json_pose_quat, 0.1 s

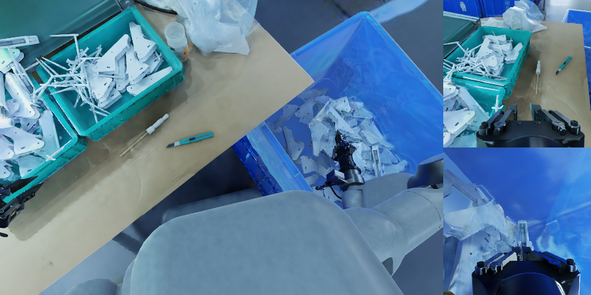R 325 -530 -235, 89 -24 -40, 26 -46 85, 2. L 290 361 181, 51 -57 -64, -75 -67 0, 21. Camera 109 -25 857, 23 -6 -97, -23 -97 0
{"right": {"position": [0.325, -0.530, -0.235], "rotation": [0.361, 0.750, 0.371, 0.412], "gripper": 0.002}, "left": {"position": [0.290, 0.361, 0.181], "rotation": [0.172, 0.827, -0.370, 0.387], "gripper": 0.021}}

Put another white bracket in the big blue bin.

{"right": {"position": [0.324, -0.530, -0.235], "rotation": [0.358, 0.751, 0.370, 0.413], "gripper": 0.035}, "left": {"position": [0.290, 0.361, 0.180], "rotation": [0.171, 0.827, -0.371, 0.386], "gripper": 0.022}}
